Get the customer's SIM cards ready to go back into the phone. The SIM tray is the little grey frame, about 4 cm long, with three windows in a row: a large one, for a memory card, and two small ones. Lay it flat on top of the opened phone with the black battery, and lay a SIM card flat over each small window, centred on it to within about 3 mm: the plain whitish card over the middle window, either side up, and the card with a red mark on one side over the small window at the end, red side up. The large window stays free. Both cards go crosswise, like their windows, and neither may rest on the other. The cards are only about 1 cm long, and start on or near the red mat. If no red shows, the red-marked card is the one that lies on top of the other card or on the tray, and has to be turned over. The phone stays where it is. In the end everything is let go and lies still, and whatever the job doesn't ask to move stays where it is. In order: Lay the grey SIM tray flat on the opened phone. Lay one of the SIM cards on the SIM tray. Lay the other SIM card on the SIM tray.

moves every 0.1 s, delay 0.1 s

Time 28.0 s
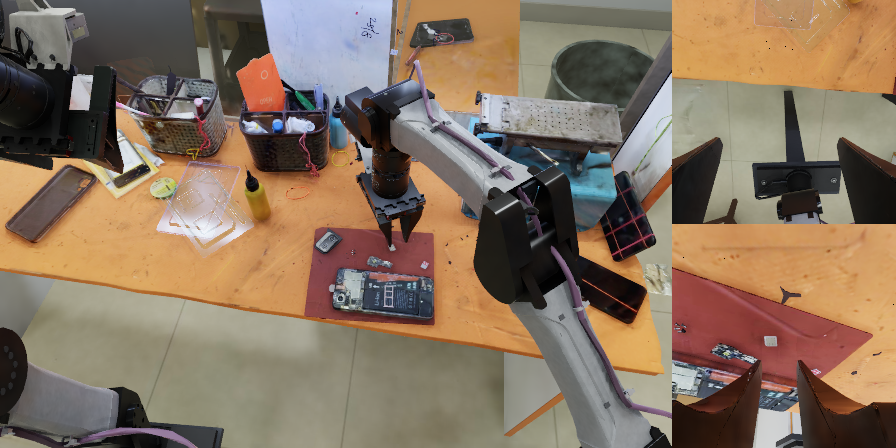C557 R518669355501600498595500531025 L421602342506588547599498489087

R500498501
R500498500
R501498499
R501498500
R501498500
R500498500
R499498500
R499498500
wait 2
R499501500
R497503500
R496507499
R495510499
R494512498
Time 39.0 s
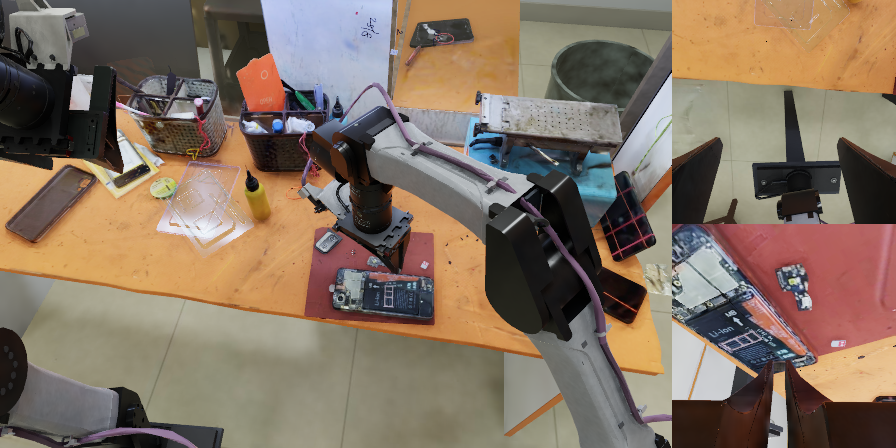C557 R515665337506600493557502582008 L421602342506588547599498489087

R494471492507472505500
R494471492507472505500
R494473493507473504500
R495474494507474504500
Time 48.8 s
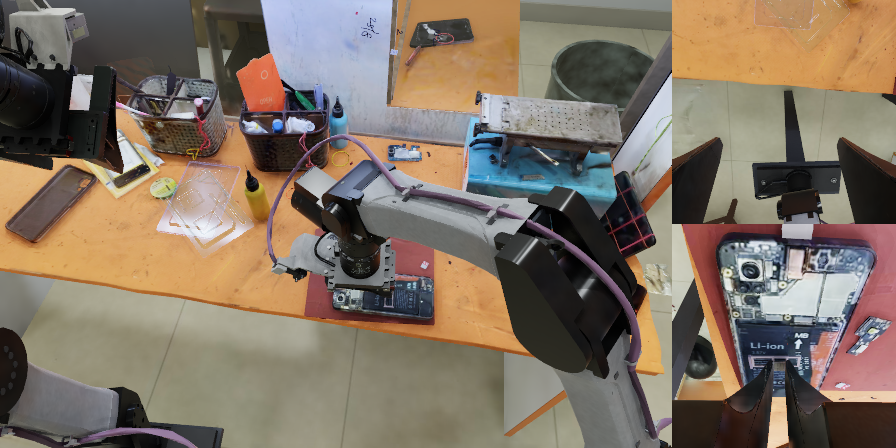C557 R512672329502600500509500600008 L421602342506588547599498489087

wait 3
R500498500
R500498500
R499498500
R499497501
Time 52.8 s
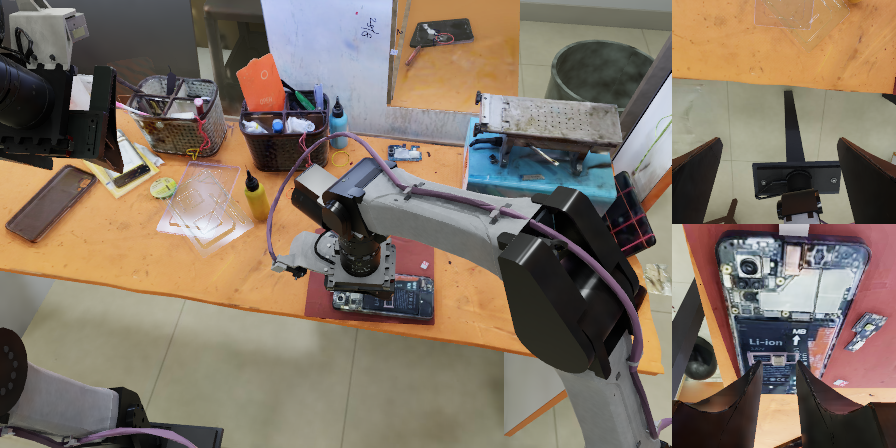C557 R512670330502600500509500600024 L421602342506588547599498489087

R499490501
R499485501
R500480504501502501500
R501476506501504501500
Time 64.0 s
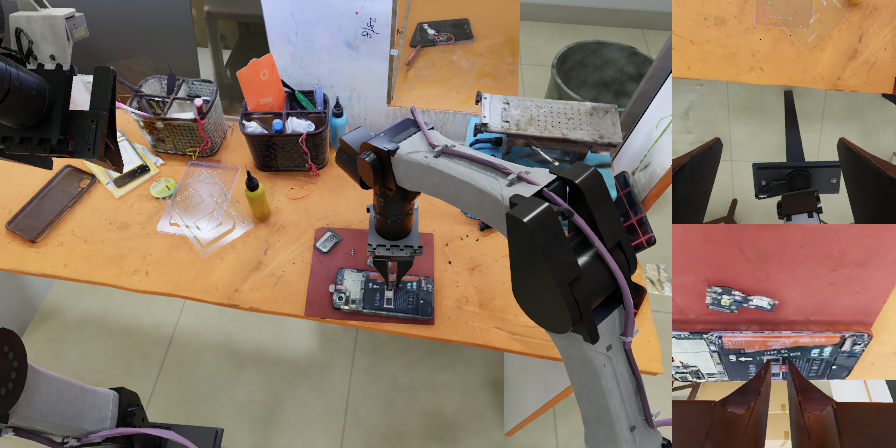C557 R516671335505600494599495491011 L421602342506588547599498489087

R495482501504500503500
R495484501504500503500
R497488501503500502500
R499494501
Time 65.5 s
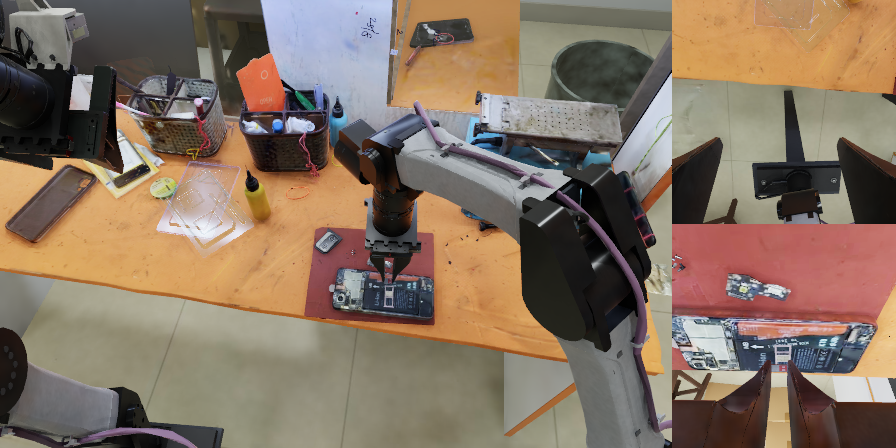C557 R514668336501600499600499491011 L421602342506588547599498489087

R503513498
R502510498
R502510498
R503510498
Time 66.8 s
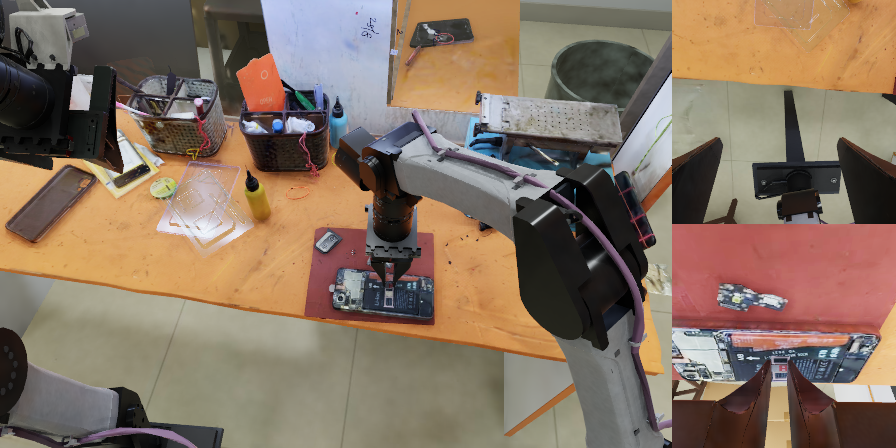C557 R515671335502600498600498491011 L421602342506588547599498489087

hold
hold
hold
R500500500500500500514
R500500500500500500512
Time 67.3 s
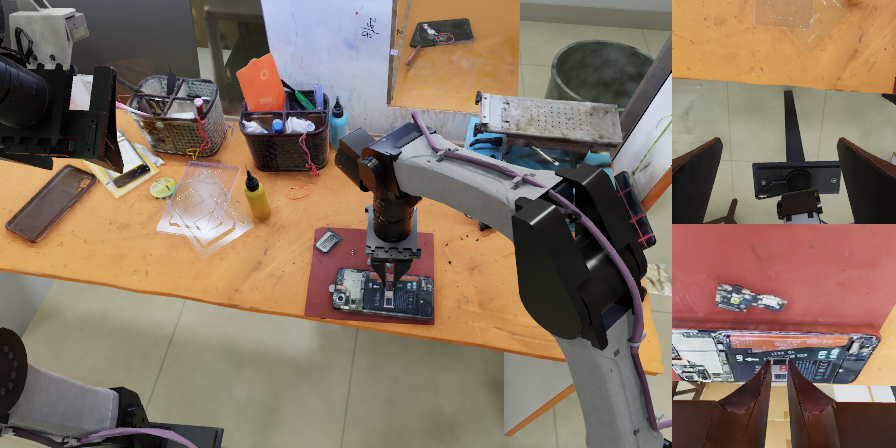C557 R515671335502600498600498491015 L421602342506588547599498489087

R500500501500500500507
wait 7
R499498500
R499497500
R499495501
R500493501
R499488501
R498483502
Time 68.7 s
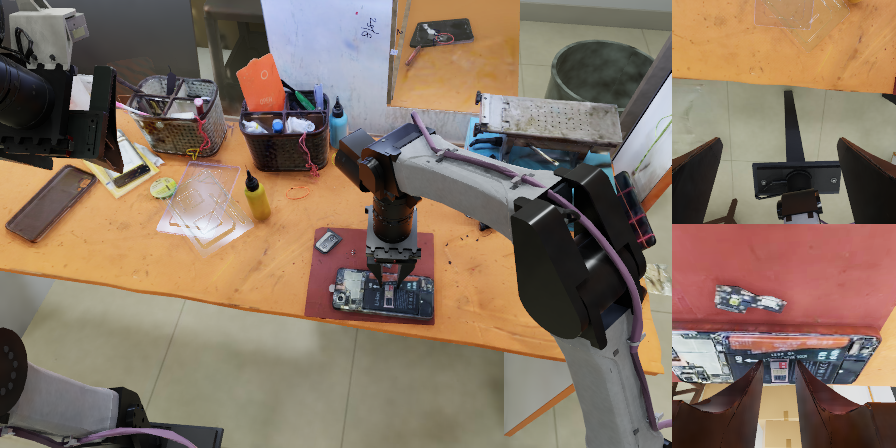C557 R515671335503600497600497491023 L421602342506588547599498489087

R500475504
R502470504503500502500
R514468502503500502500
R525464501504499503500
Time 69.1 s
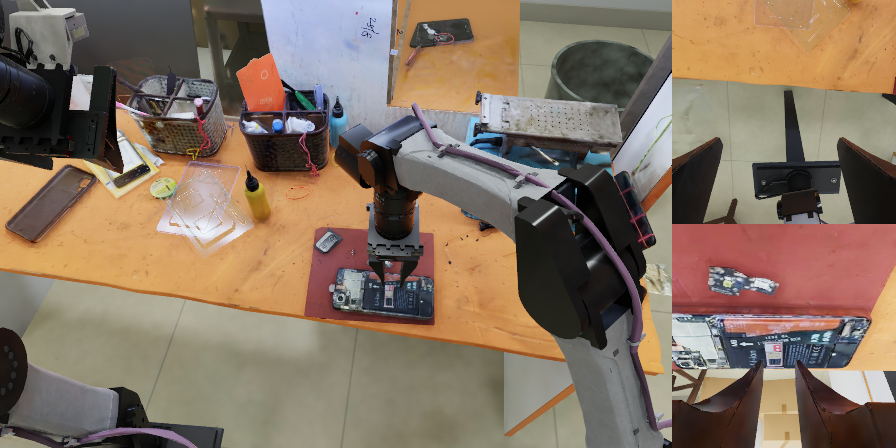C557 R516668333505600494599495491023 L421602342506588547599498489087

R523465503505499503500
R531468499504499503500
R536476495503499502500
R544479492
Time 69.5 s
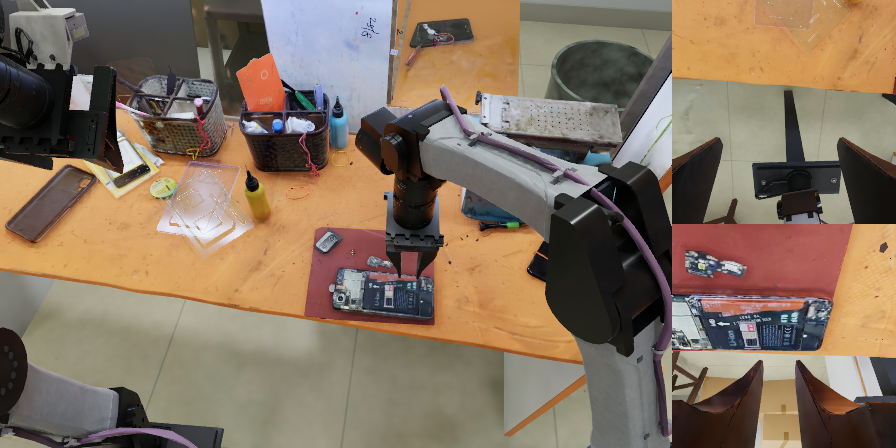C557 R525661333503600495599496490023 L421602342506588547599498489087

R546477494503499501500
R545476495504498502500
R544477495504497502500
R545479494504497502500
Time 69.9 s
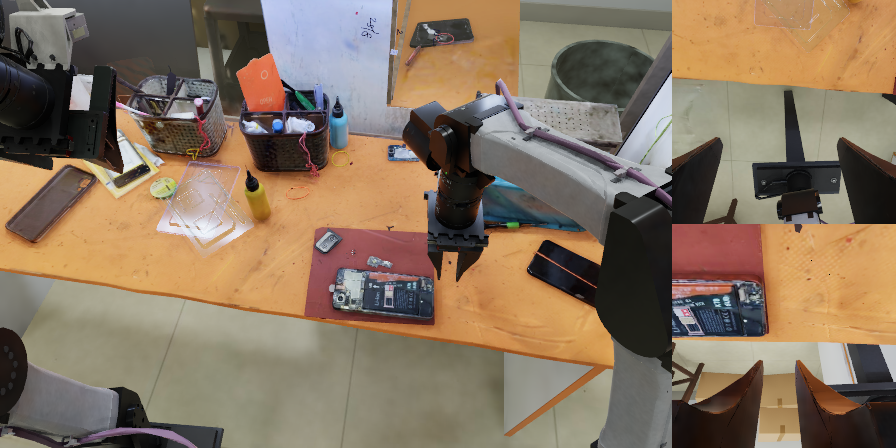C557 R539657331503600494599496488023 L421602342506588547599498489087

R545480493504496501500
R542481493504496501500
R531484494503496501500
R527486494503497501500
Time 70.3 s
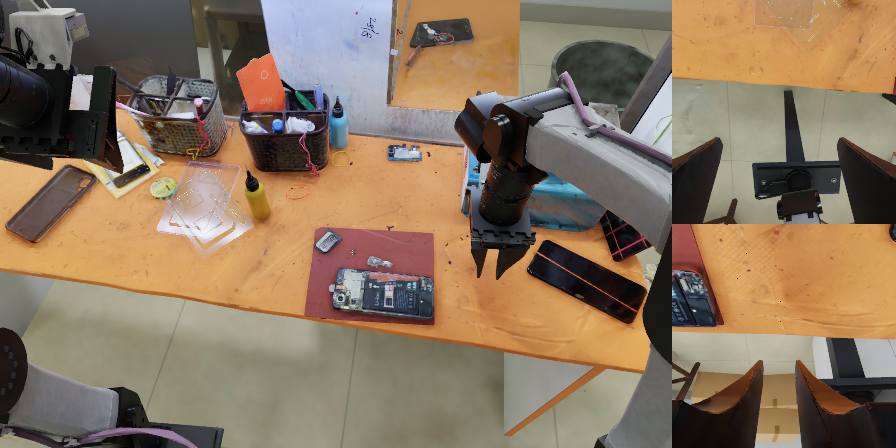C557 R552653330502600496599498488023 L421602342506588547599498489087

R524487493502497500500
R524487493502498500500
R521487494503498500500
R519488493503498500500
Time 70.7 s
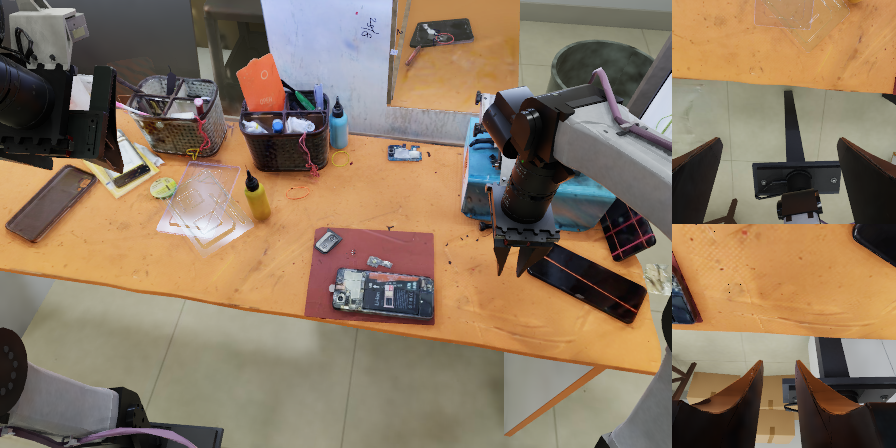C557 R558652330501600496599498489023 L421602342506588547599498489087

R516488493502498500500
R515489493
R514489494
R513489494503499500500
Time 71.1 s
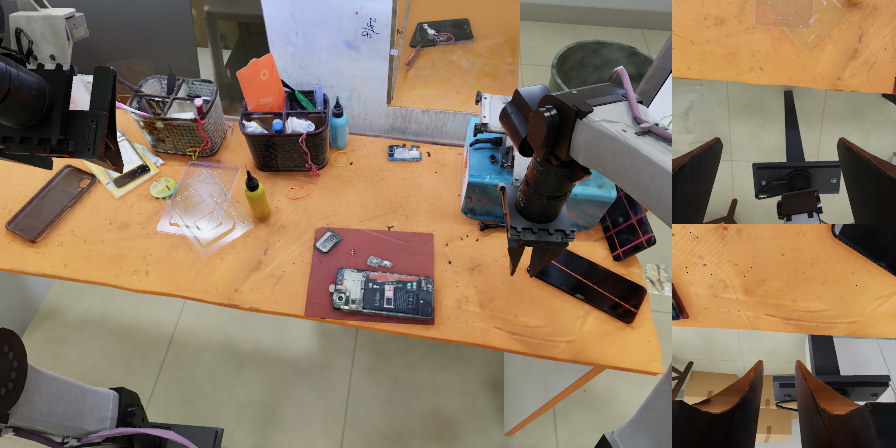C557 R561651329501600496599498490023 L421602342506588547599498489087

R513489494503499500500
R510490494
R508491494
R506492494
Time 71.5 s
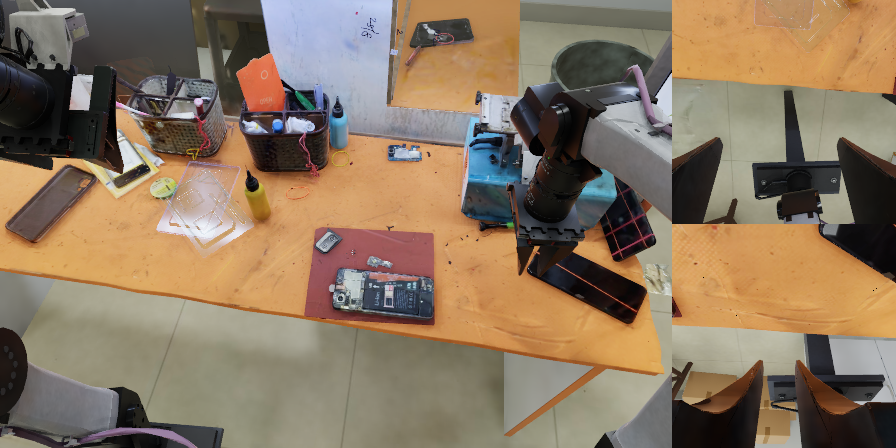C557 R563651329501600497600499490023 L421602342506588547599498489087

R505492495
R505491495
R505491495
R505493496
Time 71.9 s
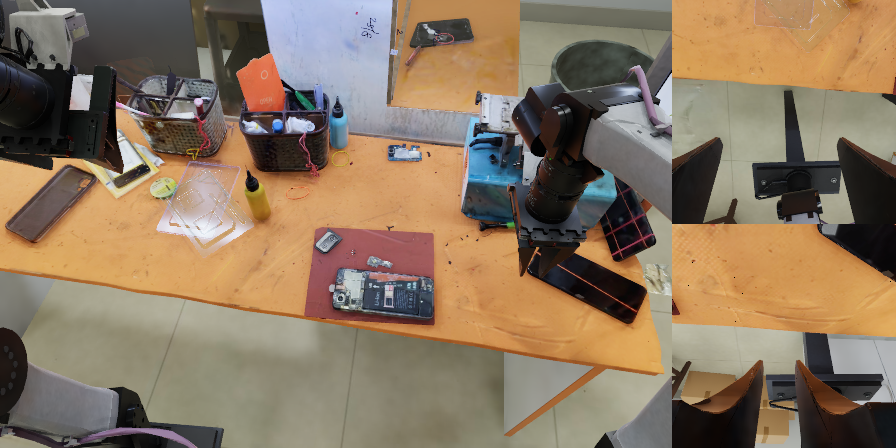C557 R564649328501600498600499491023 L421602342506588547599498489087

R503496498
R502500499
hold
hold
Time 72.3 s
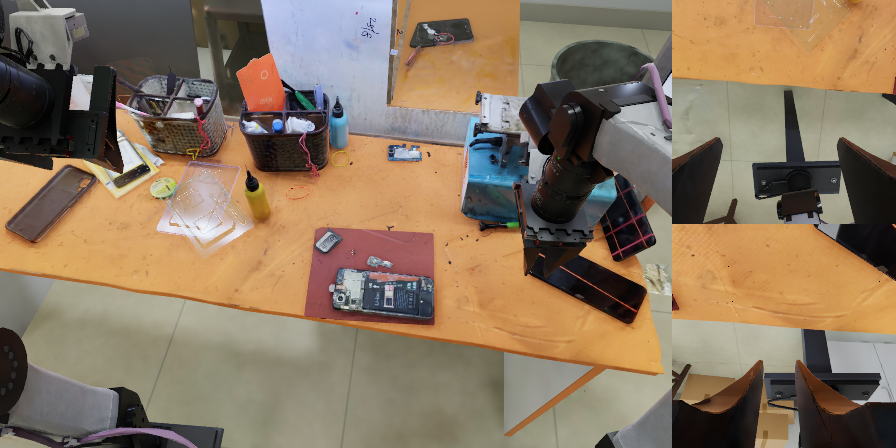C557 R564648327501600499600499491023 L421602342506588547599498489087

hold
hold
hold
hold
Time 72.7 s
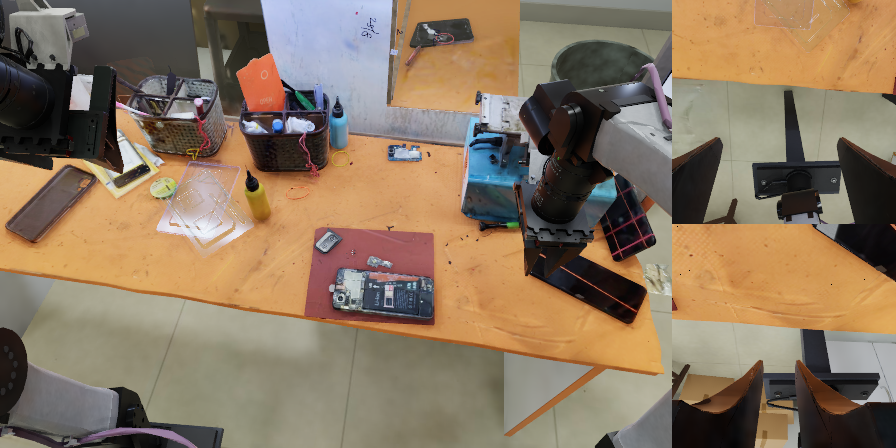C557 R564648327501600499600499491023 L421602342506588547599498489087

hold
hold
hold
hold
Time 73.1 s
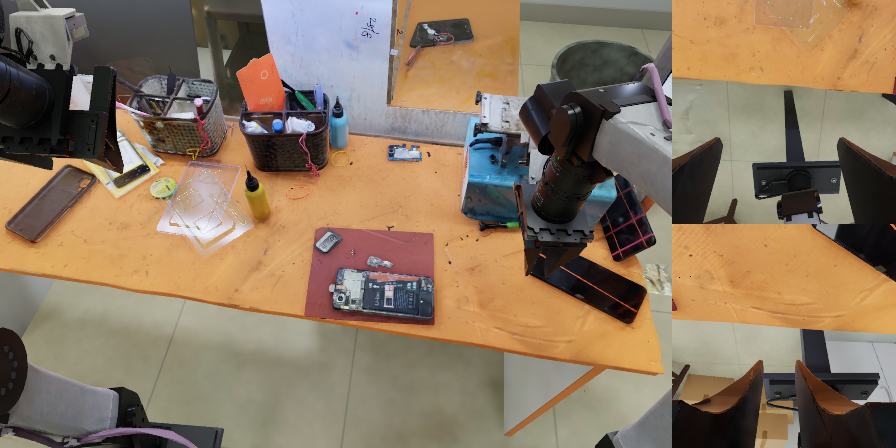C557 R564648327501600499600499491023 L421602342506588547599498489087

hold
hold
hold
hold
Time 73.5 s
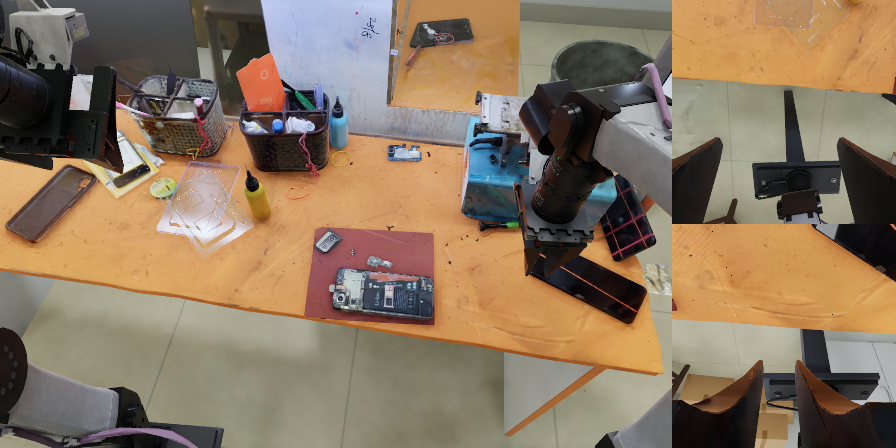C557 R564648327501600499600499491023 L421602342506588547599498489087

done
